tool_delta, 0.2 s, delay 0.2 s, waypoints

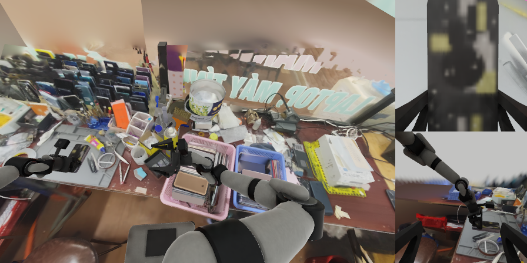R -112 532 240, -98 -17 -7, -7 0 100, 84. L -550 790 311, 4 90 43, 99 1 -11, 67. Camera 814, 7 83 55, 100 -8 0

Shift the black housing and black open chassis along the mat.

R500500500500500501501 L509464487499499500485
